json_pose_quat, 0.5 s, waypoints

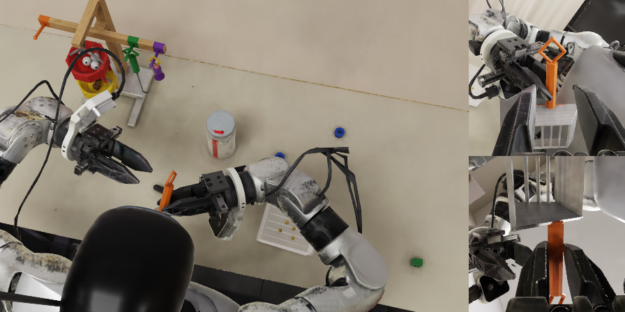R 167 30 214, -51 84 18, -73 -53 43, 12. L 194 78 240, -29 -96 2, -77 25 58, 28. Camera -22 -115 992, 34 8 -94, 24 -97 0
{"right": {"position": [0.167, 0.030, 0.214], "rotation": [0.217, -0.473, 0.432, 0.737], "gripper": 0.012}, "left": {"position": [0.194, 0.078, 0.240], "rotation": [0.675, 0.570, -0.409, 0.229], "gripper": 0.028}}

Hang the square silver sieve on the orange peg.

{"right": {"position": [0.167, 0.030, 0.216], "rotation": [0.217, -0.471, 0.431, 0.739], "gripper": 0.000}, "left": {"position": [0.179, 0.028, 0.237], "rotation": [0.679, 0.578, -0.391, 0.228], "gripper": 0.027}}
